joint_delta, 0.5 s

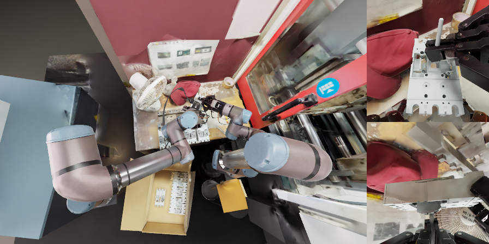R joints 67 -90 152 -195 -29 -42, 464 -248 219, 65 68 -34, -72 69 0, 6. L joints 14 -61 93 -150 -67 145, 413 -213 164, 49 -33 -81, -56 -83 0, 75. Camera 76 -3 974, 31 -14 -94, -17 -98 8

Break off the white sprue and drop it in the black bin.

R467405499642522446495 L500500500501498500460
